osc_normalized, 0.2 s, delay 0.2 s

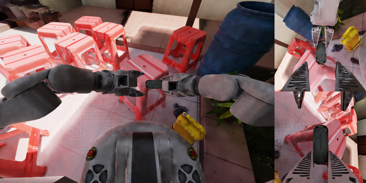R 460 -116 436, 67 31 -68, 71 2 71, 46. L 412 3 488, 51 -63 -59, -77 -3 -64, 90. Base. Head 0 50. Camera 40 26 881, 64 0 -77, 0 -100 0

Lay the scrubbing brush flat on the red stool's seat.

[0.005, 0.005, 0.010, 0.002, -0.006, 0.003, 0.97, 0.000, 0.000, 0.000, 0.000, 0.000, 0.000, -0.49, 0.000, 0.000, 0.000, 0.000, 0.000]
